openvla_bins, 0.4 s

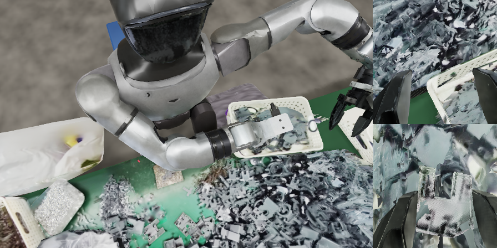R 236 31 635, 54 3 84, 31 92 -24, 42. L 382 14 508, -27 90 35, -95 -31 7, 49. Camera 668, 0 -27 -96

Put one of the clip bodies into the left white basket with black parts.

129 129 132 129 128 128 169 128 128 128 128 128 128 155
